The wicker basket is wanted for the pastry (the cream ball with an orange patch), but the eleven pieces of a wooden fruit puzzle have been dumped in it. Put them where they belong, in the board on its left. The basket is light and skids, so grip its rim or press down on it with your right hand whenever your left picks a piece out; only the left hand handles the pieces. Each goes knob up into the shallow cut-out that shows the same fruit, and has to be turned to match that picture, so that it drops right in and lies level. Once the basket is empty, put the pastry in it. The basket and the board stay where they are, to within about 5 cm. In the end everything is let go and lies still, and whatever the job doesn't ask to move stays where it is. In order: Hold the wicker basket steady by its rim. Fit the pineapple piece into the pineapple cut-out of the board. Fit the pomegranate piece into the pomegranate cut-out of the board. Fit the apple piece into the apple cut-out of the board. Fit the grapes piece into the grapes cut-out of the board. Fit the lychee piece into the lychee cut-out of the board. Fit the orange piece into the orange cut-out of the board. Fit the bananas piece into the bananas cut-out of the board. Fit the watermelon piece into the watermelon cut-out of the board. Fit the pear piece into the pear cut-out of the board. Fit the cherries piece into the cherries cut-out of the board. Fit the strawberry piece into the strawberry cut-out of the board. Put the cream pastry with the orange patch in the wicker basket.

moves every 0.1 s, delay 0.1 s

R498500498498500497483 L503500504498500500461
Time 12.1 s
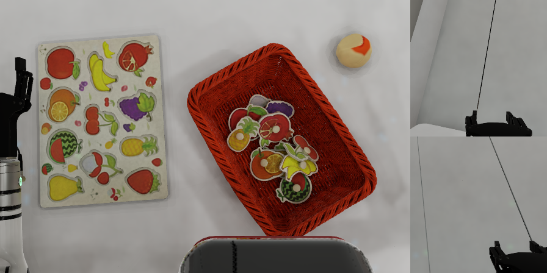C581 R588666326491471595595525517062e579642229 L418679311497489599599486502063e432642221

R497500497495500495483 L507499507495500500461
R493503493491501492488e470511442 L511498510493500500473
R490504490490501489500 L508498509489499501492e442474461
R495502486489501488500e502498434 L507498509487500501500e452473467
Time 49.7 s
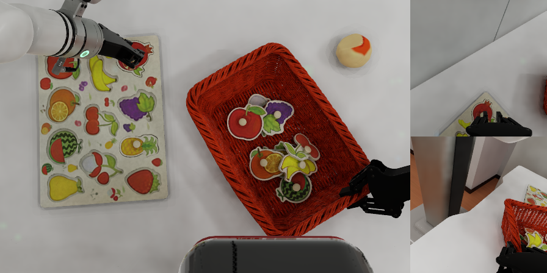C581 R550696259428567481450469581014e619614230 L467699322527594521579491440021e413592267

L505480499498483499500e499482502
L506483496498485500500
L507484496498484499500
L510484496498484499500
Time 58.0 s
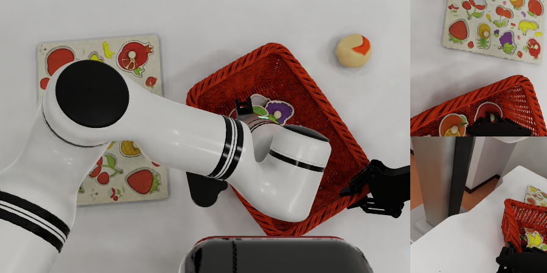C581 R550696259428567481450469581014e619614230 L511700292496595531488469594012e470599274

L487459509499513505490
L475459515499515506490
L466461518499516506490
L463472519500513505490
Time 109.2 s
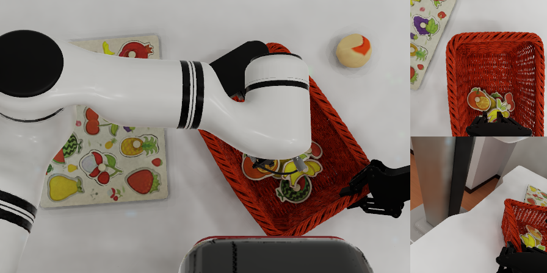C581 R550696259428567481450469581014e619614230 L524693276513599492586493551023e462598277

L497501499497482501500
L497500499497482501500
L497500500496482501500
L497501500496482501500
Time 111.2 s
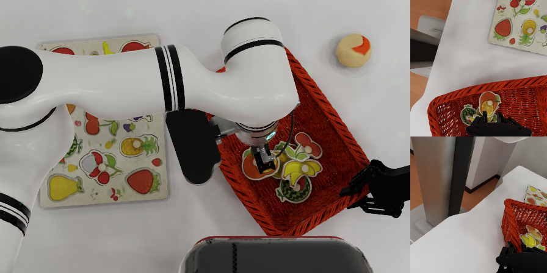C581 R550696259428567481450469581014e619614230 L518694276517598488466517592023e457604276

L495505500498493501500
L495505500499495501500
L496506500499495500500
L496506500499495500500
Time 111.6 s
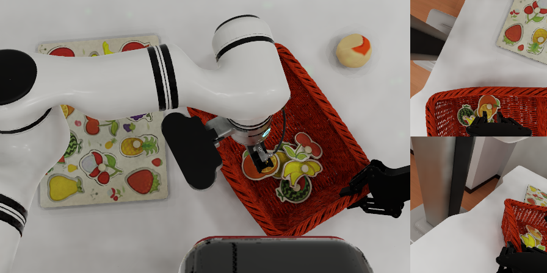C581 R550696259428567481450469581014e619614230 L516696276517598487458519589023e456605276

L496505501499496500500
L498502501
hold
hold
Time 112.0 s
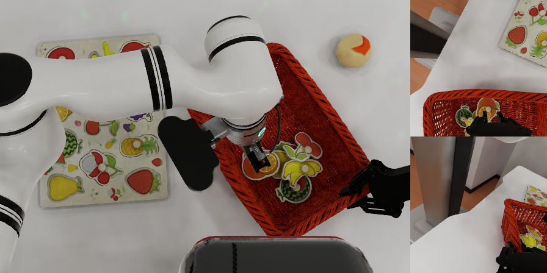C581 R550696259428567481450469581014e619614230 L515697276517598487455519587023e455606275

hold
L501503499
L502506499501500501500
L502507498
L503506497
L502507498501500501500
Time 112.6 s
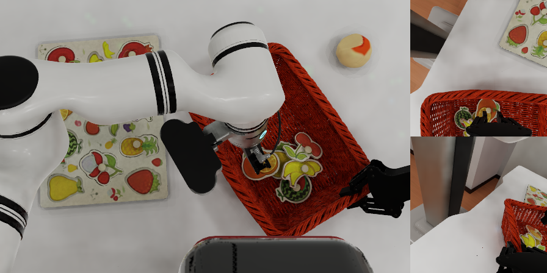C581 R550696259428567481450469581014e619614230 L515699276516598488455518587023e456607275

L502506498
L502506498
L502506499
L502507498501500501500
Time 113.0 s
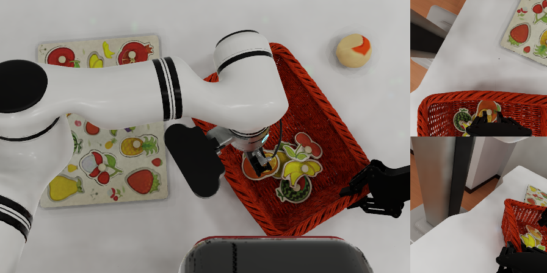C581 R550696259428567481450469581014e619614230 L516702276515598489454517587023e457608274

L502507497
L503507497
L502506499
L502506499e503497501
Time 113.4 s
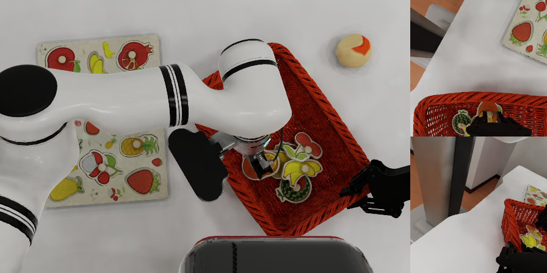C581 R550696259428567481450469581014e619614230 L516704275514598490454516587023e459609274

L501506498e503496501
L503504500
L502504501
L502504499501500500495
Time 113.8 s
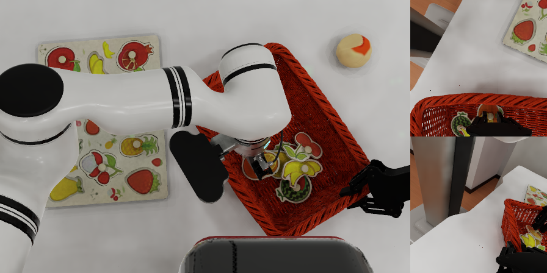C581 R550696259428567481450469581014e619614230 L517706275514598489454516587023e459609274

L502504498501500500495
L502504498500501500492
L501504499500500500495
L501502499500500500490
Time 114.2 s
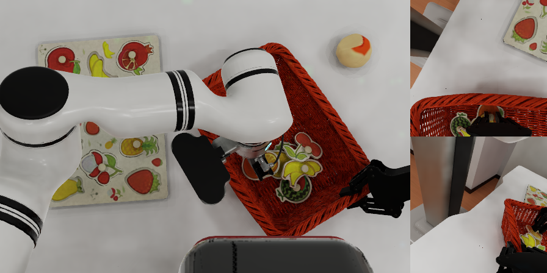C581 R550696259428567481450469581014e619614230 L517708275514599490454515587014e460609273

L501501498500500500491
L500501499500500500492
L500501499500501500495
L500500499500501500495e501496502
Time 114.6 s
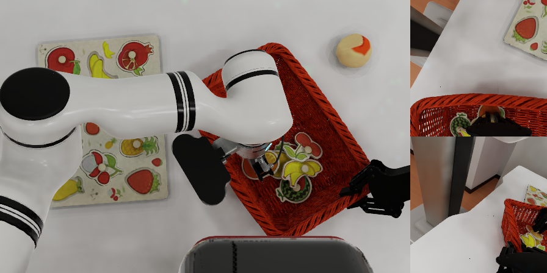C581 R550696259428567481450469581014e619614230 L517708275514598490454515587012e460609273

hold
L500500500
hold
hold
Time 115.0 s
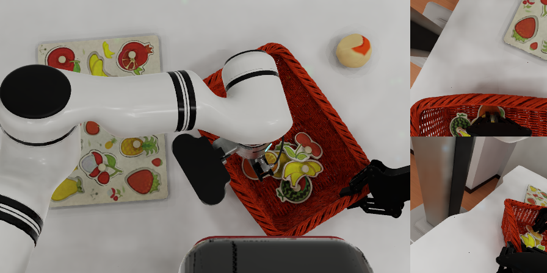C581 R550696259428567481450469581014e619614230 L517708275514598490454515588012e460608274

hold
L500498500
L500496500
L500490500
L500485501
L500479502501503500490
L499475503502506500490
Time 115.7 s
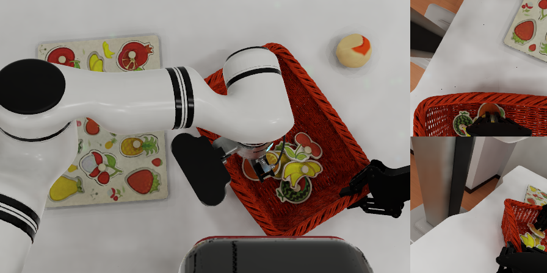C581 R550696259428567481450469581014e619614230 L517703274514599490456515588012e459605275

L498471505504510500490
L495469506505514500490
L491467508506516500490
L487466511506517500490
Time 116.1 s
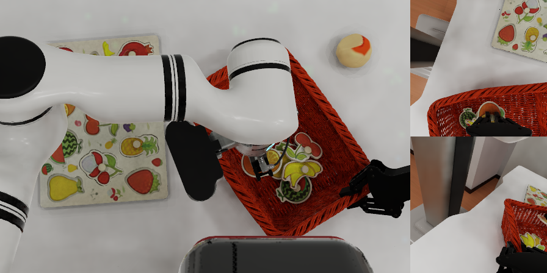C581 R550696259428567481450469581014e619614230 L515691275513599493473510596012e457598278

L482468515506517501490
L478470517506517501490
L474475518506517501490
L472480519506517501490
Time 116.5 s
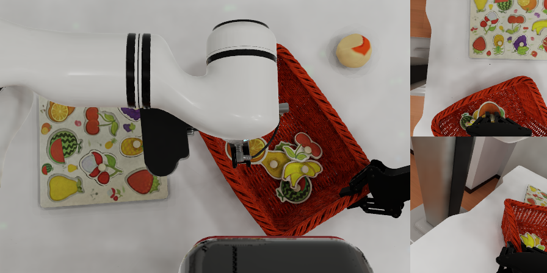C581 R550696259428567481450469581014e619614230 L507679280511599498500502600012e451591280

L481489512503509501490e483496500
L480493512503508501490e482499498
L473494514504515501490
L479496513503509501490
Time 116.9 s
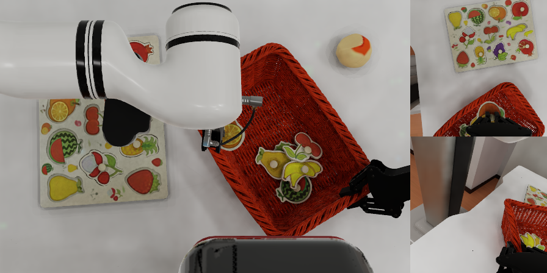C581 R550696259428567481450469581014e619614230 L498676285509600501521497598012e442588280

L478498513503508501490
L473500513504515502490
L477500512503509502490
L478501511503509501490
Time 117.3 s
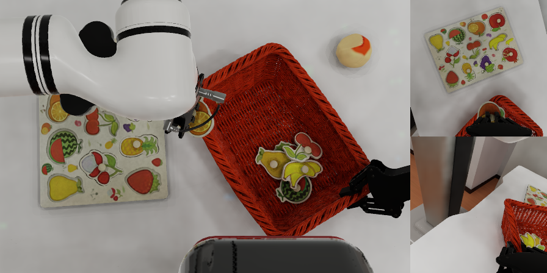C581 R550696259428567481450469581014e619614230 L489676290507600504535493594012e434586278

L473504512504514501490
L477503510503508502490
L478504509503509502490
L473507510503515502490e476505489
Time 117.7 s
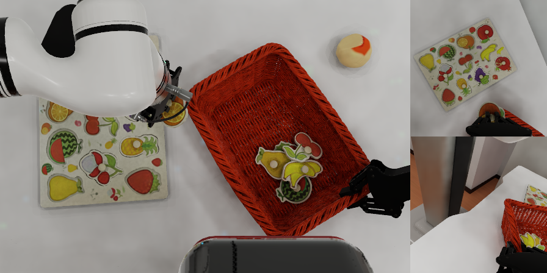C581 R550696259428567481450469581014e619614230 L481677294507599507551490585012e426586275

L476506508502508502490e481505491
L478507507503508501490
L473510508504515502490
L476507506502509503490
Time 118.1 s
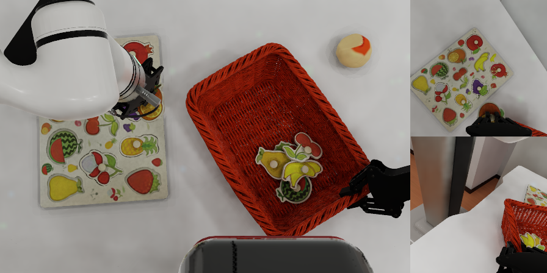C581 R550696259428567481450469581014e619614230 L470681297505599511567488573012e419587272

L478508505502509502490
L474512507503515502490
L477510505502508502490
L479510504503508502490
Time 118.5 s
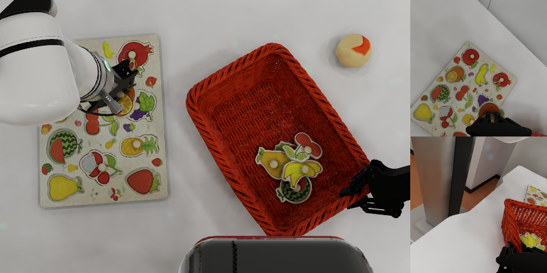C581 R550696259428567481450469581014e619614230 L461684300504599513577489563012e412587267

L475514505504515503490
L478510503502509503490
L480510503502509503490
L475516504503515504490
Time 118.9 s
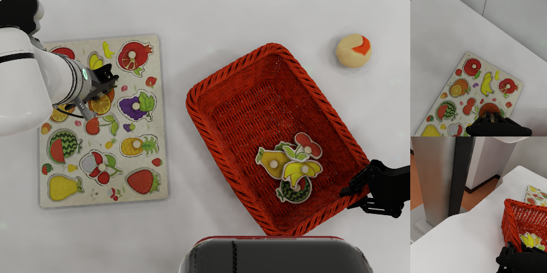C581 R550696259428567481450469581014e619614230 L454689301503599517588490546012e407587263

L478513501502508503490e489505487
L481512502502509502490e489506487
L477518502503515503490
L480514500502508503490
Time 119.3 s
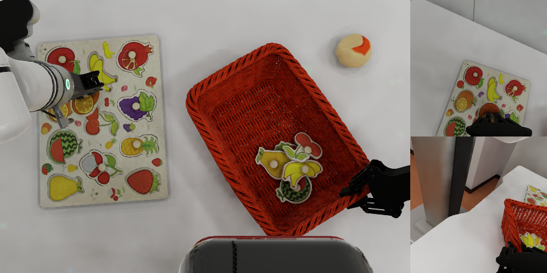C581 R550696259428567481450469581014e619614230 L445696302501598520596493528012e403589258

L483514500501508503490
L484516502502512503490
L482516499502509503490
L489514500501506502490
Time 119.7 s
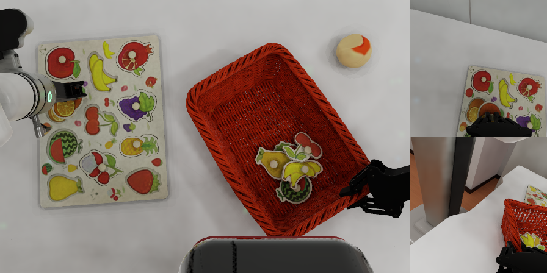C581 R550696259428567481450469581014e619614230 L438702302500597522599497515012e401591255

L492513501501504501490
L495512500501503500490
L496511499500503500490
L497509499
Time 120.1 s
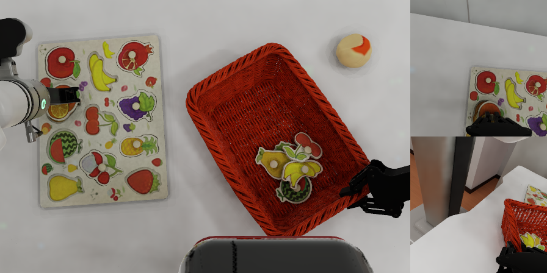C581 R550696259428567481450469581014e619614230 L434707303499597523600499510012e400593254

L498507499500501500490
L498506499
L497506500500502501490
L498506500
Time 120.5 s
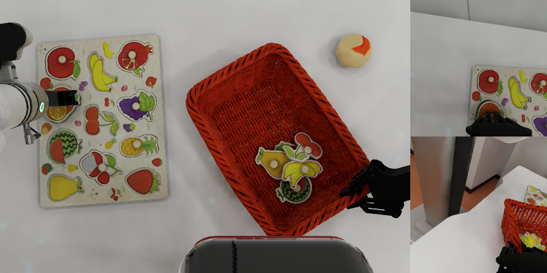C581 R550696259428567481450469581014e619614230 L433709303499597523600499508012e400595253

L499505500
L500502500
hold
hold
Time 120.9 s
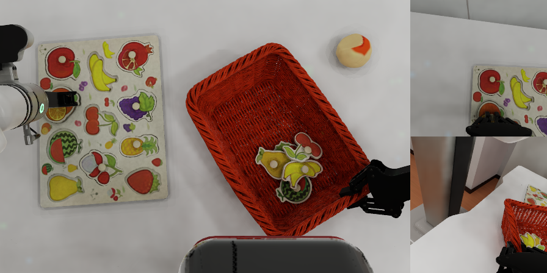C581 R550696259428567481450469581014e619614230 L433710303499597524600499507012e400596253

hold
hold
L500501500500501500490
L501501500
L500501500
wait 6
L500501500
hold
L501502500
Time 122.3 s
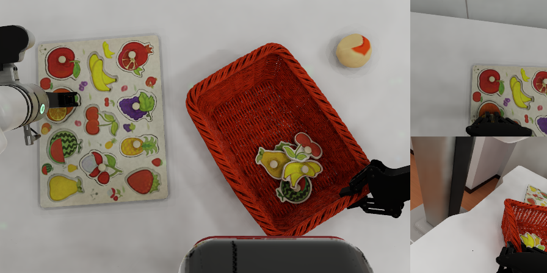C581 R550696259428567481450469581014e619614230 L433711303499597524600500507012e400596253

hold
L500502500
hold
L500502500
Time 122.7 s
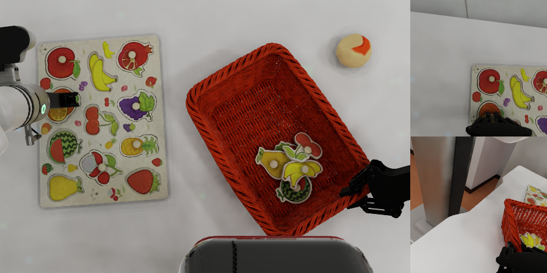C581 R550696259428567481450469581014e619614230 L433711303499597524600500507012e401596253

hold
hold
L500500500
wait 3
L500500500500500500514
L500500500500500500509
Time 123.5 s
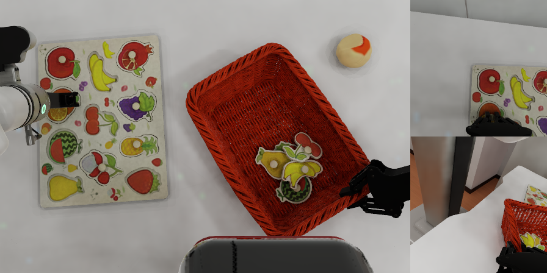C581 R550696259428567481450469581014e619614230 L433712303499597524600500507013e401597253

L500500500500500500507
hold
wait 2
L500494500
L500488500
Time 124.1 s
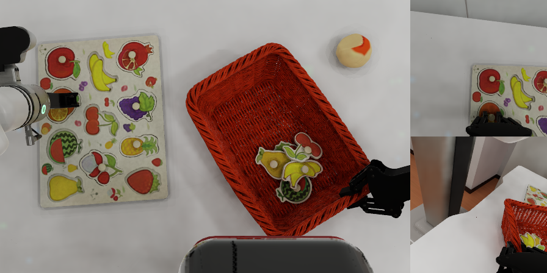C581 R550696259428567481450469581014e619614230 L433711302499597523600499506021e401595254

L502479501500503501500
L504473502500506502500
L513470500499511502500
L520470497498515502500
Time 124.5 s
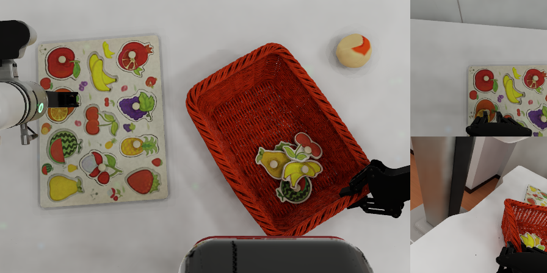C581 R550696259428567481450469581014e619614230 L436702301500598522600501497021e401589255

L527474495498516502500
L528479495498515503500
L522486496498511502500
L524488495498511501500
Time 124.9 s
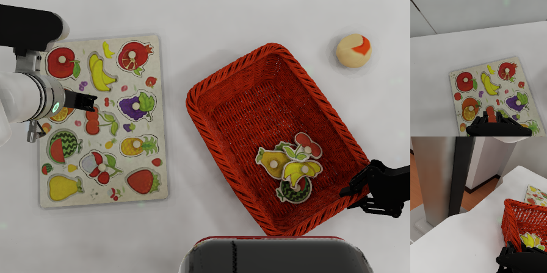C581 R550696259428567481450469581014e619614230 L447694299501598518597503477021e404582260

L529488492498514502500
L527490494499512501500
L526492494499512501500
L530492492498514501500
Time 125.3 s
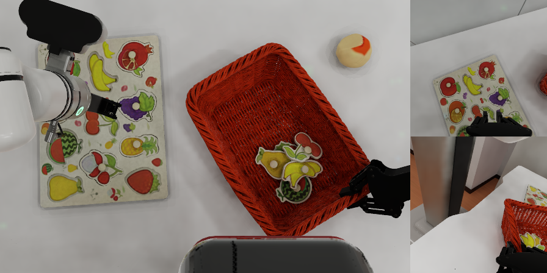C581 R550696259428567481450469581014e619614230 L457690296502599516592505461021e409580265

L528493492498512500500
L527493493498512501500
L531493492498514501500
L529494494499512500500
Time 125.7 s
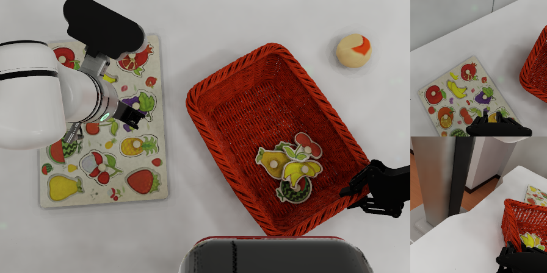C581 R550696259428567481450469581014e619614230 L469688292504599512582504444021e415580270

L528496494499512500500
L532496492499514501500
L529496493499511500500
L528496493499512500500
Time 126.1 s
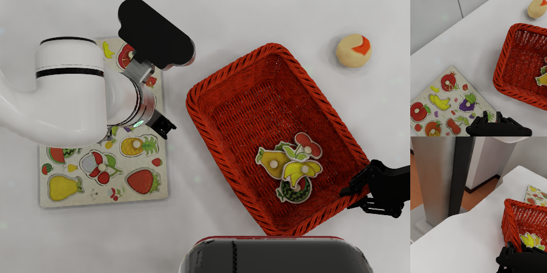C581 R550696259428567481450469581014e619614230 L480686289505599510572503430021e424580275

L531496492498514501500
L530497492498512500500
L529498492499512499500e520508507
L531499491499514500500e523509507
